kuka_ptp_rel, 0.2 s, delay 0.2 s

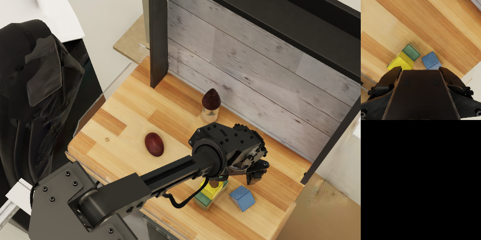R joints -16 5 30 2 54 -56, 271 -70 89, 2 0 -100, 63 -77 1, 51. Camera 14 -150 853, 35 25 -90, 58 -82 0

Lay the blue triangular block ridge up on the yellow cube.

PTP_REL {A1 -1.29, A2 1.11, A3 -1.18, A4 0.18, A5 -0.01, A6 -12.55}
GRIP(51.2)
